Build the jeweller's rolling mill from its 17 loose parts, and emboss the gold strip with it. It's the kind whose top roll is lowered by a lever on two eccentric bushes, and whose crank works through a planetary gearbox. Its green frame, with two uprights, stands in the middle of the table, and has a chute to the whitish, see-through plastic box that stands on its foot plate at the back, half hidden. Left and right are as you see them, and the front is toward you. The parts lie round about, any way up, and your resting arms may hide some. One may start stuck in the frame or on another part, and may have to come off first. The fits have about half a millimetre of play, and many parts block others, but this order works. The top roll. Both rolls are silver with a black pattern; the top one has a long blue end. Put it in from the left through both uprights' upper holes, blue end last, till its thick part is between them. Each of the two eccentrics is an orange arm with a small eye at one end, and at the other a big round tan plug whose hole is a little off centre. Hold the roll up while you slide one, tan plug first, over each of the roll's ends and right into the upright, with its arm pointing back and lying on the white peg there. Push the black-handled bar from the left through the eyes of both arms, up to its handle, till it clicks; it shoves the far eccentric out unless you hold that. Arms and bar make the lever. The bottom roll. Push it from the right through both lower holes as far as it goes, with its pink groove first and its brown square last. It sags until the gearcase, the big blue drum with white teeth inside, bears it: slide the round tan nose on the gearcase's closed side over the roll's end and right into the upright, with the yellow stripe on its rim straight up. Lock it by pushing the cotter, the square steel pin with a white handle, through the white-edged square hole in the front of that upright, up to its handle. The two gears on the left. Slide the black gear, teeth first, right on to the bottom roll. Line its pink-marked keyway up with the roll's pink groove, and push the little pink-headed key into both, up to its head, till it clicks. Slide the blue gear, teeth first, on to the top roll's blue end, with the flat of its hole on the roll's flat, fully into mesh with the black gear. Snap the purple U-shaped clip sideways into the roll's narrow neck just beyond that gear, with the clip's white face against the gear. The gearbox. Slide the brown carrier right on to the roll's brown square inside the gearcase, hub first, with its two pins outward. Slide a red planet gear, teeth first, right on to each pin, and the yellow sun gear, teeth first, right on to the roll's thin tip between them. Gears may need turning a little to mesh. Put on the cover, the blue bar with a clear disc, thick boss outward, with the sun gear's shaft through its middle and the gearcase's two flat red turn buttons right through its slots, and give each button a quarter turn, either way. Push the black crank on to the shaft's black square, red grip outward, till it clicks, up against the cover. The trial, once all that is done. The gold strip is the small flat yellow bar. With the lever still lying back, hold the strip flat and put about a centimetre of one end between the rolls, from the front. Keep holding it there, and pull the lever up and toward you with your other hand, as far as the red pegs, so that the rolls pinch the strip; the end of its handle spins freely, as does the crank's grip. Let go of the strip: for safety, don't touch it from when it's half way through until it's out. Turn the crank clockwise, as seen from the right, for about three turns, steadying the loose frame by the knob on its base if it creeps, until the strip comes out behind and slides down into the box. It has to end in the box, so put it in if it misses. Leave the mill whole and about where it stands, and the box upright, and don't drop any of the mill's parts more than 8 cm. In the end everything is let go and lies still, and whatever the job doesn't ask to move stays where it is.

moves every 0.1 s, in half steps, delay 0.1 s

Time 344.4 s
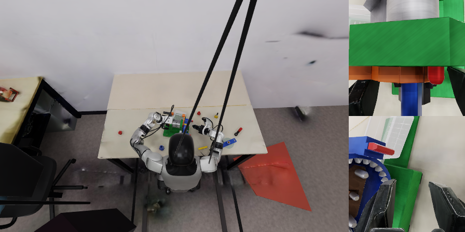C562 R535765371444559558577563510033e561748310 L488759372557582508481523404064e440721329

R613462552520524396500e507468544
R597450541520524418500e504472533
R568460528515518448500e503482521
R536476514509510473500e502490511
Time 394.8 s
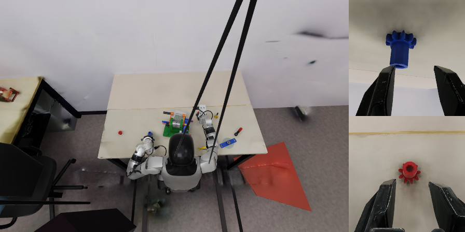C562 R548770400499570571600501501033e558736328 L447768356485575564404505472037e434742288

L512504514507504507500
L511502516507504507500
L513502516507504507500
L510502512505504507500
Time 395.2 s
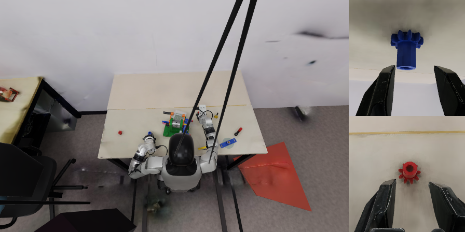C562 R548770400499570571600501501033e558736328 L449769359483572567404502473037e436744290

L507502507
L503500505
L503500505
L503500505
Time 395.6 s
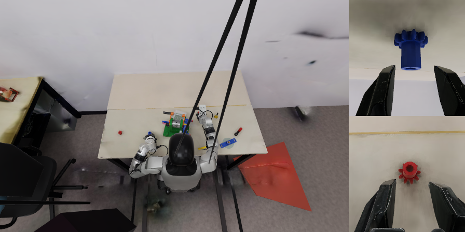C562 R548770400499570571600501501033e558736328 L449769359482571568403501474037e437744290

hold
hold
hold
hold
hold
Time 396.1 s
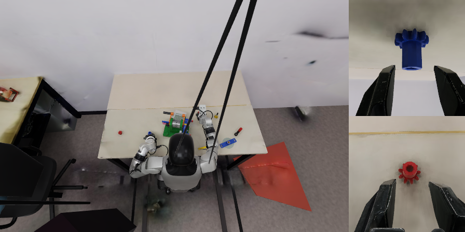C562 R548770400499570571600501501033e558736328 L449769359482571568403501474037e437744291

hold
hold
L498508510
L495518517
L492524521
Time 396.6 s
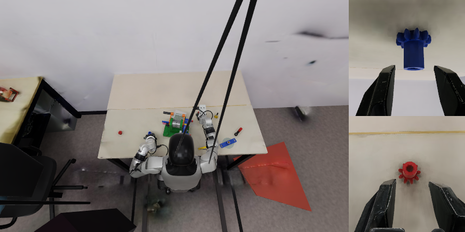C562 R548770400499570571600501501033e558736328 L449770361483571568403501475037e437745292

L493524519
L495518517498498500500
L496510511
L496508510
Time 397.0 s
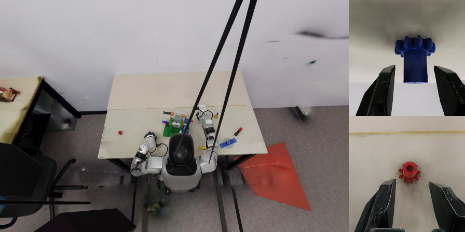C562 R548770400499570571600501501033e558736328 L449774364483572568403501474037e438745293

L496510510
L496510511e491492507
L496510511e490490509
L496508510
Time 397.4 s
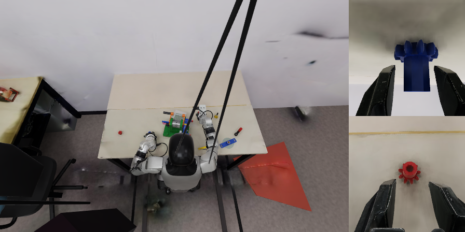C562 R548770400499570571600501501033e558736328 L448776365483572567403501474037e438745295

L499504506500500498463
L495500503502498500463
L498498502500500500478
L496498501500500502479
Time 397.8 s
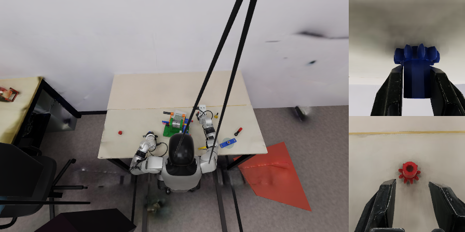C562 R548770400499570571600501501033e558736328 L448776366483572567403502474022e437745295

L498500502500500502479
L496498501500500502479
hold
hold
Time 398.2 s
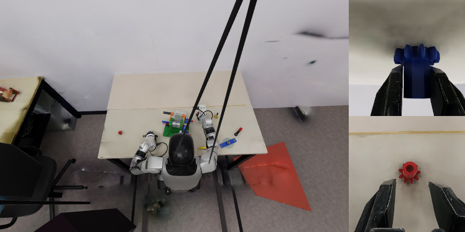C562 R548770400499570571600501501033e558736328 L448776366483572567403501474022e437745295

hold
hold
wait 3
L500474500
L502452498
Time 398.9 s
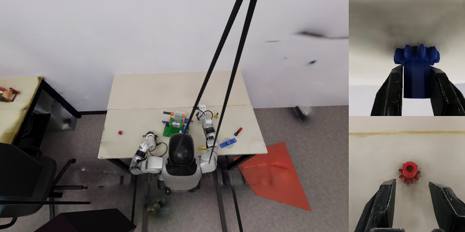C562 R548770400499570571600501501033e558736328 L447776366481572567404499474022e436743296

L498454487491504482490
L490472478483508469490
L482484473476510461490
L484490473475510457490
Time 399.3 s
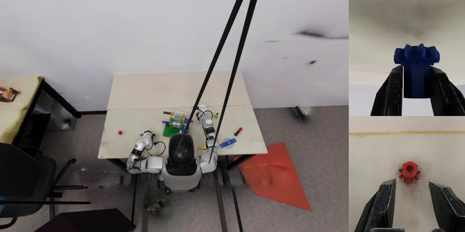C562 R548770400499570571600501501033e558736328 L445770364489577563403506476022e433739296

L492488476475508457490
L495488479473506457490
L509486485473504457490
L516482491473502457490
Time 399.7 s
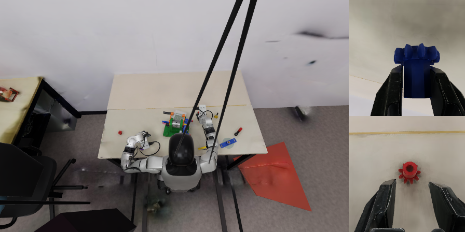C562 R548770400499570571600501501033e558736328 L443768361510586550405524478022e428731297

L529482495473500457490
L535482496471500456490
L537482496471496456490
L531482497471494456490
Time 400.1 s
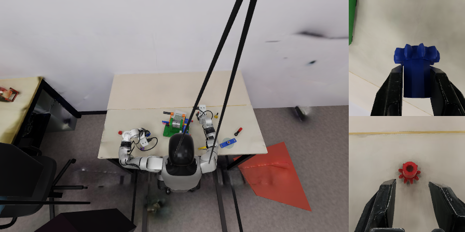C562 R548770400499570571600501501033e558736328 L448764361534587535414544473022e427724304

L524480500473490457490
L522476502475486457490
L516476503476482459490
L515474505476480459490
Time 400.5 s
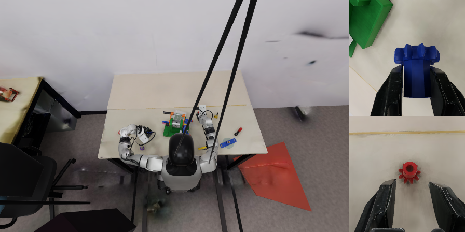C562 R548770400499570571600501501033e558736328 L452761361552582525429557459022e428721310

L518470515479478458490
L523468522481478458490
L533470532483476459490
L540472537485474459490
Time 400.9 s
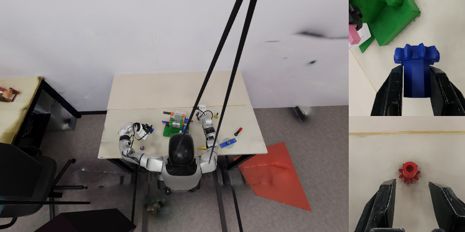C562 R548770400499570571600501501033e558736328 L456757364566572523448565445022e429721313

L543472544486474461490
L543472544488476465490
L540472539491480472490
L531476532494484479490
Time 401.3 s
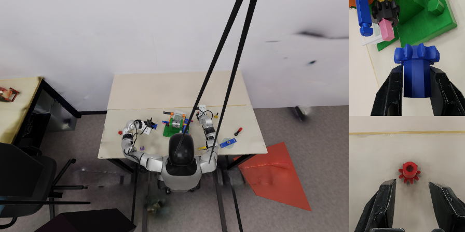C562 R548770400499570571600501501033e558736328 L463754370575561527469568433022e431723316

L528480527497488481490
L524482524499490484490
L521482520498492486490
L519482518500494488490
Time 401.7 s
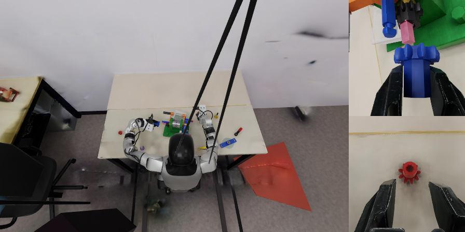C562 R548770400499570571600501501033e558736328 L467753374577556531479568429022e432724317

L519484518500494488490
L517484517500494488490
L517484517500494488490
L514484513500496490490
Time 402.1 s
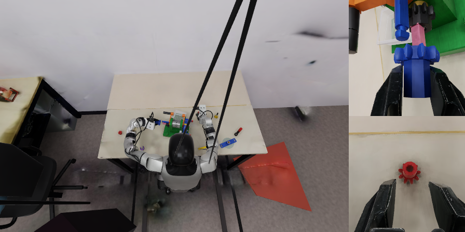C562 R548770400499570571600501501033e558736328 L469752376578554532484568428022e432724317

L511486508501498492490
L507486505
L507488505
L507488505
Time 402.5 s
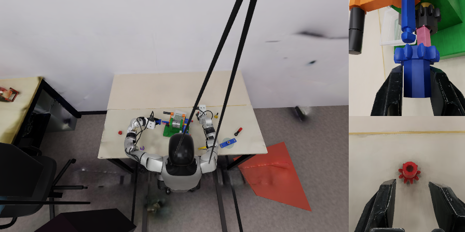C562 R548770400499570571600501501033e558736328 L469752376579552533486567427022e433725318

L507488505
L505488505
L505488505
L505488505
L505488505
L505488505
L505488505
L505488505
L503490505
L502494502
hold
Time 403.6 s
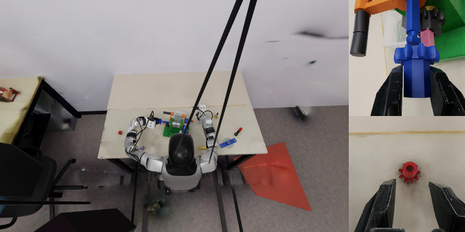C562 R548770400499570571600501501033e558736328 L470750377579551533487568428022e433725318

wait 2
L502498500491500503490
L502500498483500503490
L502502498477500506490
L501504496473500505490
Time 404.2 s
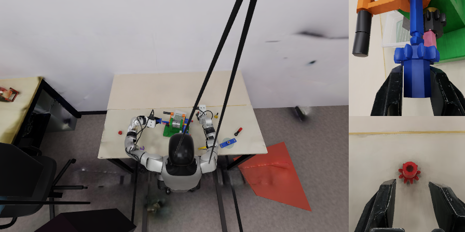C562 R548770400499570571600501501033e558736328 L470750377579554530486563423022e433724319

L501504496481500505490
L498506498489498502490
L498506498
hold
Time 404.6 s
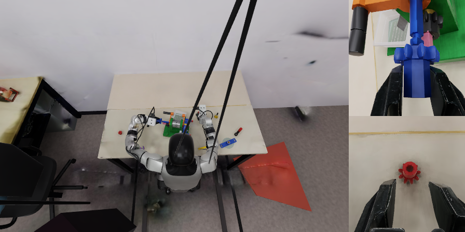C562 R548770400499570571600501501033e558736328 L470750377578557526485557419022e434723320

hold
L498504498
L498504498
L498504500
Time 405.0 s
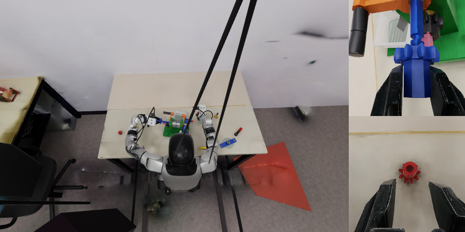C562 R548770400499570571600501501033e558736328 L471750377578557526485557419022e434723320

L496504499
L496504499
L496502499
L496504499
L496504499
L496502499
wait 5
L500502500
L502502498
L504502499
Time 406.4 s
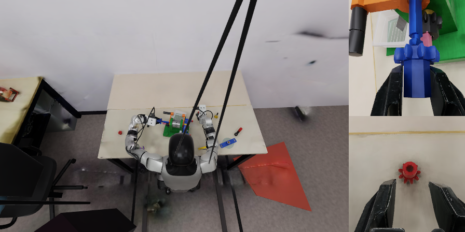C562 R548770400499570571600501501033e558736328 L471750376578558526485556419022e434723320

L509502497
L509504497
L509504497
L509504497
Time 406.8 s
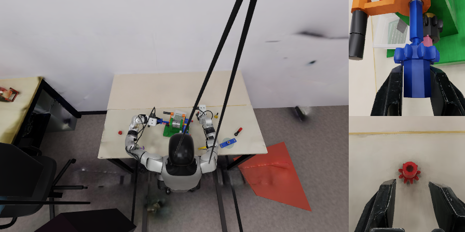C562 R548770400499570571600501501033e558736328 L472750376578557526486556419022e433723320

L509502497
L507502497
L504502499
hold
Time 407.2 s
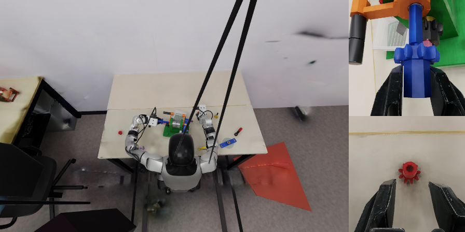C562 R548770400499570571600501501033e558736328 L473750376578558526486556418022e433723320

hold
hold
hold
L502502498
L504502499
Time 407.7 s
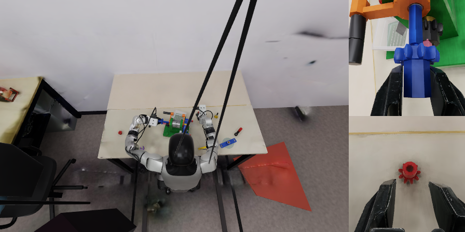C562 R548770400499570571600501501033e558736328 L473750376577558526485556419022e433723319

L507502497
L509502497
L509500497
L509500497
